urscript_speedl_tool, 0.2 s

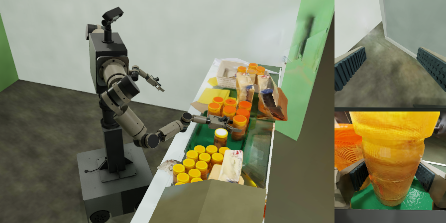R 412 1163 1541, 97 24 2, 2 -1 -100, 60. L -42 1416 2406, 66 72 24, 32 2 -95, 76. Base. Head -41 43. Camera 1256, 0 56 83, 100 0 0

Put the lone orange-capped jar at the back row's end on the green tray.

speedl(in_tool([-0.009, -0.002, 0.003, 0.00, 0.00, 0.00]), a=5) # right
rq_move(191) # right
speedl(in_tool([0.000, 0.000, 0.000, 0.00, 0.00, 0.00]), a=5) # left
rq_move(0) # left
set_base([0.000, 0.000, 0.00])
set_head([0.00, 0.00])
